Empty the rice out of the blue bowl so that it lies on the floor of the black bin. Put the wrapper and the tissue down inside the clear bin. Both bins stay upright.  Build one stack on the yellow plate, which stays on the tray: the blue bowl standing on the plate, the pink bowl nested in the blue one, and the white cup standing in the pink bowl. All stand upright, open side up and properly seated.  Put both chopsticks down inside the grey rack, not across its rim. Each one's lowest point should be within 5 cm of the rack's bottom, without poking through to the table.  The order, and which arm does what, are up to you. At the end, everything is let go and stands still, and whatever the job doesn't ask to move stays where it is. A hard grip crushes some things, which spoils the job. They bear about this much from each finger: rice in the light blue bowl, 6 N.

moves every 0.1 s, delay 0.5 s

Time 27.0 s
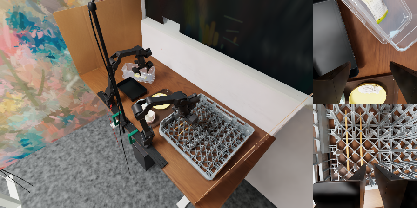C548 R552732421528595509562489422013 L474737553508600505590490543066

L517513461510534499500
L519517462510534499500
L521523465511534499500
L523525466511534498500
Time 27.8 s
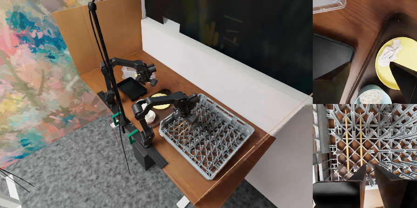C548 R552732421528595509562489422013 L487744516522595520581494442066

L504504496501505499500
L501501499
hold
hold
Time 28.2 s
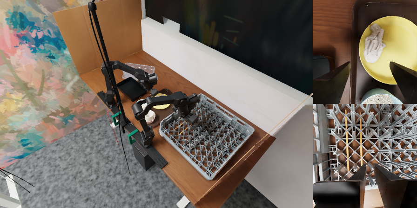C548 R552732421528595509562489422013 L494753506532592521554500416066

hold
hold
L504503501
L509507503
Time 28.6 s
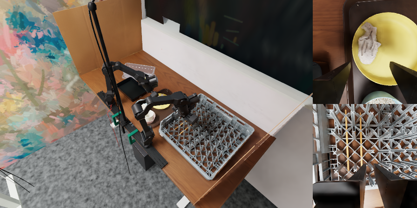C548 R552732421528595509562489422013 L495755505534592521551500414066

L519515508500502500500
L526522512500504500500
L522525509500502499500
L514526505
L508522498
L505517493
L505509491
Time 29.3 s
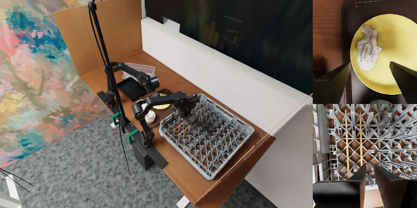C548 R552732421528595509562489422013 L501760508534592520549501413066

L505506491500501501500
L503503495
hold
hold
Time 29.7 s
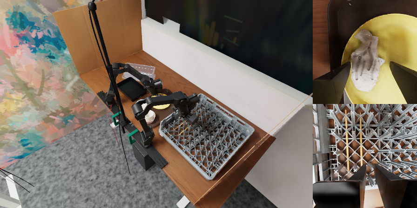C548 R552732421528595509562489422013 L506769508535592519549500413066

hold
hold
hold
hold
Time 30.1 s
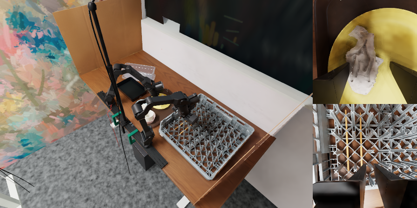C548 R552732421528595509562489422013 L507770505534592519548500412066

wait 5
L501499500500500499460
L500499500500500499460
L500500500500500500460
L500500500500500500465
L500499500500500500467
L500500500500500500467
L500500500500500500467
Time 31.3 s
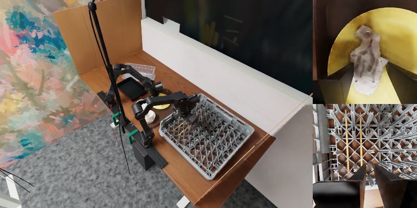C548 R552732421528595509562489422013 L507771505534592519548500412044

L500495500
L500489500
L498477502
L497467503
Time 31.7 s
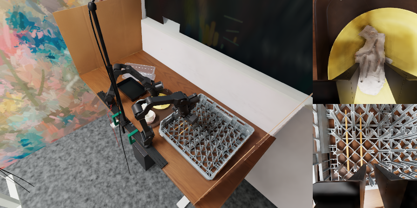C548 R552732421528595509562489422013 L507771505534592519548500412034

L494462507
L491463509
L492474509
L495484505
L497494502
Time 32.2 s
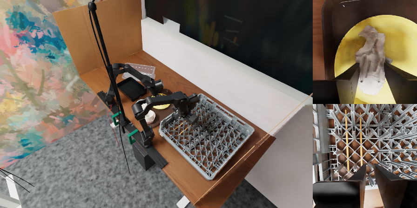C548 R552732421528595509562489422013 L506762506534592519548500412034

L499497500
hold
hold
hold
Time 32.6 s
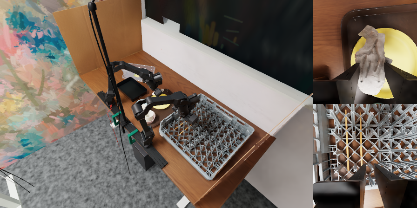C548 R552732421528595509562489422013 L504751509534592519548500412034

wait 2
L498497504500497500490
L496494509499494500490
L491487518497488501490
L487482526495482501490
L481475536493474501490
L478472543492469501490
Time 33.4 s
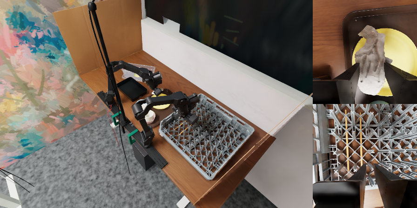C548 R552732421528595509562489422013 L503750509534592519549500413034

L475474548492466501490
L475479549491466500490
L475486551491466500490
L475490552492465499490
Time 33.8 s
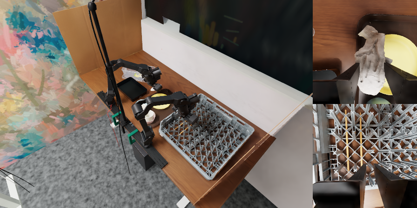C548 R552732421528595509562489422013 L499743520528594521568496427034

L475495552492466498490
L474499552492466498490
L474500553492466498490
L474500554491466498490
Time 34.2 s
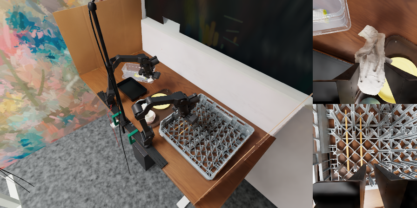C548 R552732421528595509562489422013 L490735538518596522592491462034

L474500554492466496490
L475501554492466496490
L479509545493473497490
L482518537493479499490
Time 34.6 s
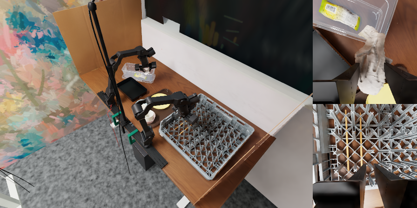C548 R552732421528595509562489422013 L479733559510598518599488510034

L489532521493489502490
L493541511493496504490
L499547501493500504490
L499547500495500503490
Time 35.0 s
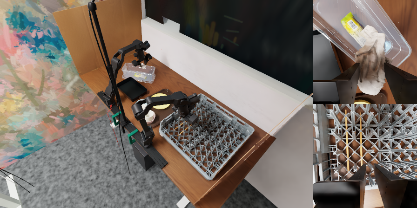C548 R552732421528595509562489422013 L467734583507599510580489559034

L499534499497500502490
L500523499
L501509500
L500503499
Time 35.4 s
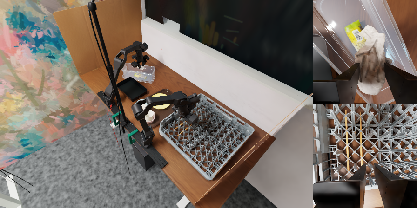C548 R552732421528595509562489422013 L464747589503600503574496567034

hold
hold
hold
hold
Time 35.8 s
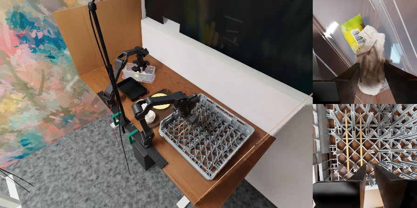C548 R552732421528595509562489422013 L464760588500600499574501567034

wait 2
L500500500500500500523
L500499501501499500523
L500494500501500500522
L500487500
L500471500502500498500
L499459500503500498500
L500455496504501497500
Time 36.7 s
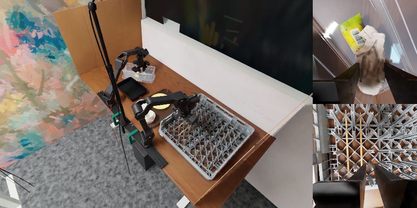C548 R552732421528595509562489422013 L464760588500600499574500567053

L500458492504501498500
L503473479505510498500
L504486467506519498500
L506496455508528498500
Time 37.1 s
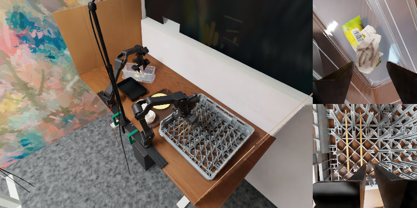C548 R552732421528595509562489422013 L465750588502600502574497567056

L506499449509532498500
L507501446509534497500
L507501447509534497500
L507501448509534496500
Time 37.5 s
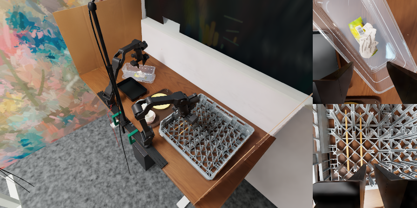C548 R552732421528595509562489422013 L465738582506600506579492560056

L507501449508534496500
L506500451508534496500
L506501451508534496500
L505505452507534495500
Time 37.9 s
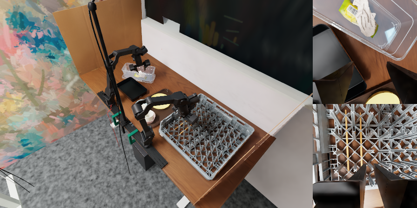C548 R552732421528595509562489422013 L468737562514598513597484519056

L505506454507534495500
L503510455506535495500
L502512455506535495500
L502515456505534494500
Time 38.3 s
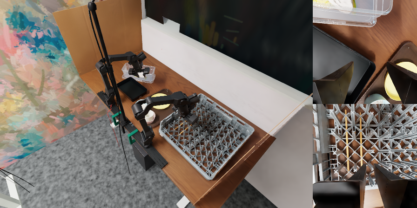C548 R552732421528595509562489422013 L470737541527595514593478470056

L502517456505534494500
L501516462504531494500
L500513467504528495500
L501508478503519496500
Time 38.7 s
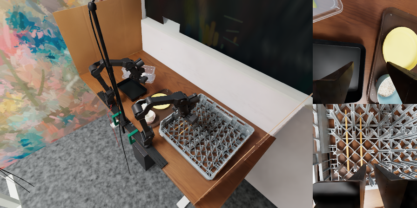C548 R552732421528595509562489422013 L472740522539592506566477429056

L500506485501512498500
L500503494500504499500
L500501498
hold
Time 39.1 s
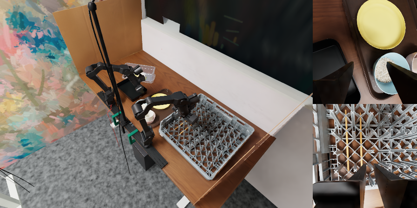C548 R552732421528595509562489422013 L472746504546588490521478405056

hold
hold
hold
hold
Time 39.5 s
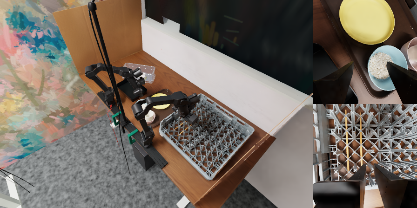C548 R552732421528595509562489422013 L472748500547587486511478403056

L501503499501500497467
L501507499501500494467
L501516496502501488481
L501523495502501483500
L502530493501500487500
L502532493500500493500
L501525494
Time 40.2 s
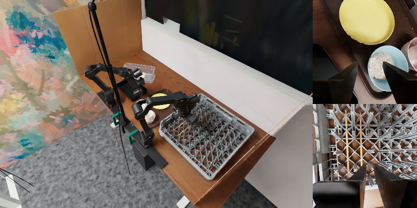C548 R552732421528595509562489422013 L472749500550586487510479403021

L500517496
L500508498
L500503500
hold
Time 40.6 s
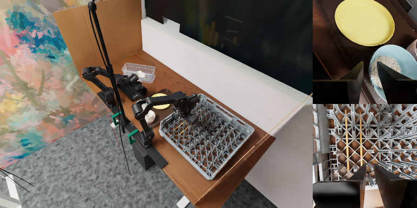C548 R552732421528595509562489422013 L473758497563576488506479402023

hold
hold
hold
L500500500500500500477
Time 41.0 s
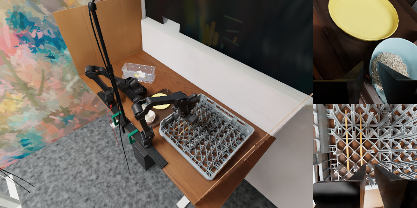C548 R552732421528595509562489422013 L473764496564575488506479402023

L500500499500500500477
L499496499500500501490
L500491500
L499480502500501500500
L498470503
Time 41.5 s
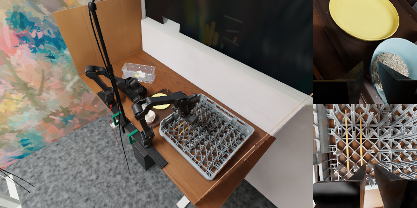C548 R552732421528595509562489422013 L473764496564576488506479402016

L496466505
L493467507
L494476506501499500497
L497485504
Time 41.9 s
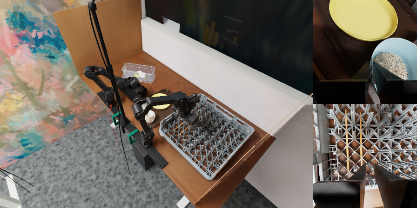C548 R552732421528595509562489422013 L473762496564576488506479402004

L499494501
L500497501
hold
hold
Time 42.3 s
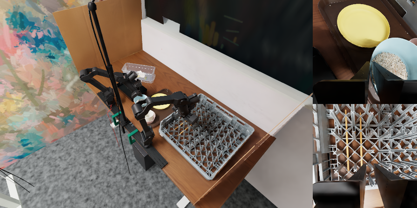C548 R552732421528595509562489422013 L471750498564576487505479402004

L499497504503499499497
L497495509506499497497
L493491521513497496497
L489488531519495495497
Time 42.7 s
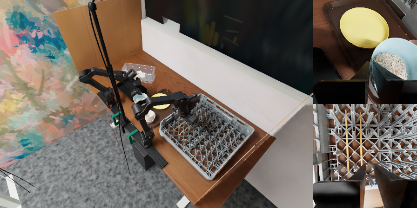C548 R552732421528595509562489422013 L470747499564576488506480402004

L486483542527493494497
L483482549531492495497
L482481553534491497497
L482482551534492500497
L483487545533497506497
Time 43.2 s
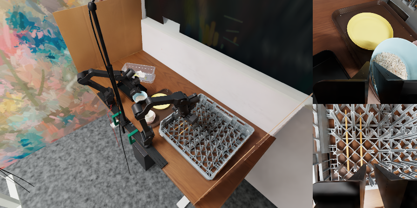C548 R552732421528595509562489422013 L469744504567574499508491401004

L486491539532502512497
L487496535530506517497
L487499535529506519497
L487501534528507520497
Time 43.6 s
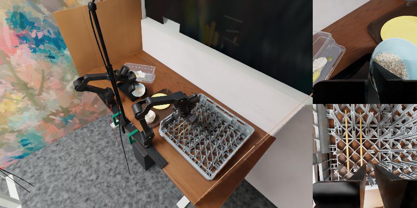C548 R552732421528595509562489422013 L461737526569560540520538410004

L489504532526507521497
L492506522524509521497
L496508512522511521497
L498510505522513522497
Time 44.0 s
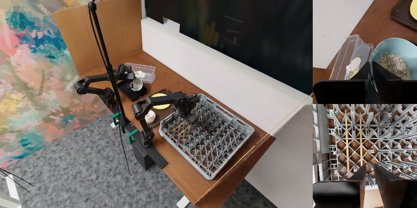C548 R552732421528595509562489422013 L456735541561552560503574433004

L499511503522514523497
L500511501523515524497
L499511500522515524497
L500510500522514522497
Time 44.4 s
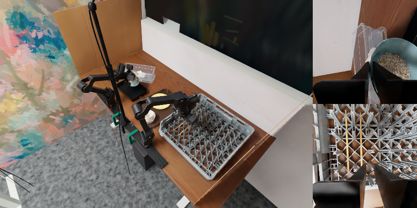C548 R552732421528595509562489422013 L453737550557546568472589463004

L500509500521514521497
L500507500515510516497
L500505500510507511497
L500503500504503505497
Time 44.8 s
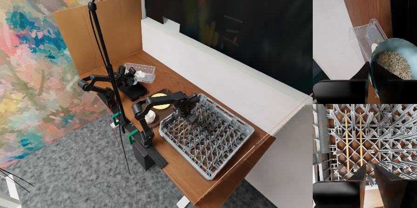C548 R552732421528595509562489422013 L452742551557542570441580500004

hold
hold
hold
hold
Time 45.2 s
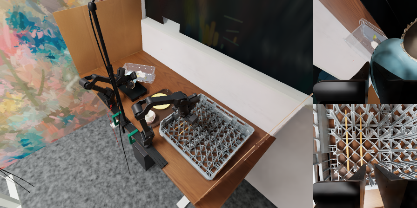C548 R552732421528595509562489422013 L452745551559540570427562527004

L504497503
L507493505499500498497
L513485506496499495497
L517481507493498492497
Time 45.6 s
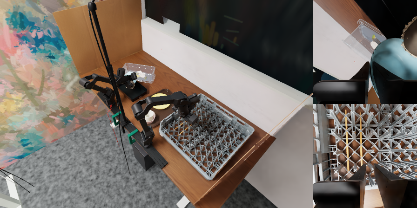C548 R552732421528595509562489422013 L452745552559540570426561528004

L517479500486495486497
L515480493479493482497
L516482487475492479497
L517483486474493479497
L523490480473493482497
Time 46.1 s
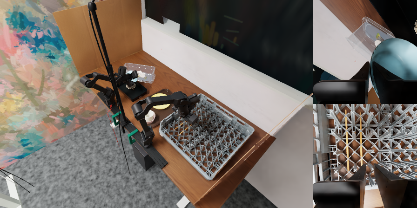C548 R552732421528595509562489422013 L457740554561540569429566524004

L528496475471492485497
L532504471470493487497
L531507471469492488497
L531509471468492490497
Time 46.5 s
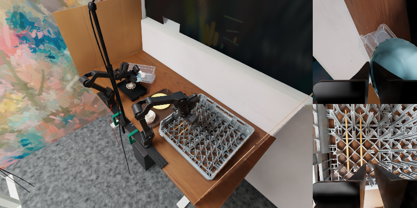C548 R552732421528595509562489422013 L463734550564544564445584497004

L532509472468491491497
L531512473468491493497
L531514473468490494497
L530517475468489495497
